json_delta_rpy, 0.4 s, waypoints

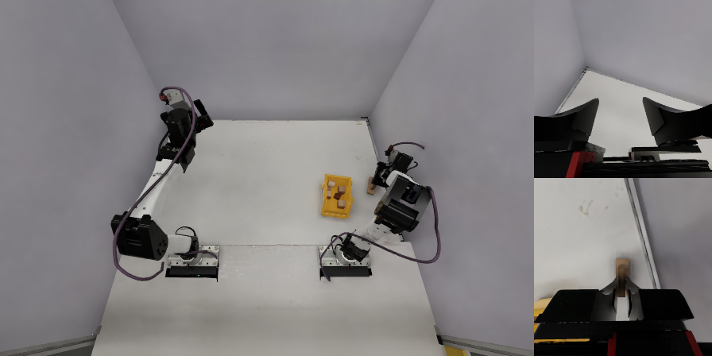R 329 -497 49, 59 -17 -79, -31 -95 -2, 15. L 439 287 341, 96 19 -19, 23 -94 24, 92. Camera -170 12 967, 49 0 -87, 0 -100 0

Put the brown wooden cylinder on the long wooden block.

{"right": {"position": {"x": -1.7, "y": 0.1, "z": -4.4}, "rotation": {"roll": 0.0, "pitch": -0.2, "yaw": 0.8}, "grip": 0.03}, "left": {"position": {"x": 0.0, "y": 0.0, "z": 0.1}, "rotation": {"roll": 0.0, "pitch": -0.1, "yaw": 0.0}}}
